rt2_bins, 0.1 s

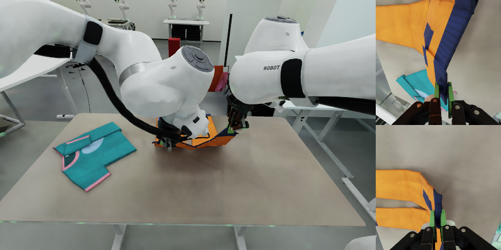R 400 -156 198, 15 8 -98, -98 -14 -16, 12. L 366 75 170, 34 26 -90, -91 -16 -39, 12. Camera -76 6 578, 79 -3 -61, -1 -100 3

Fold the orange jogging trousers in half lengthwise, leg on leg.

0 122 127 119 127 130 129 254 122 127 120 128 129 128 255
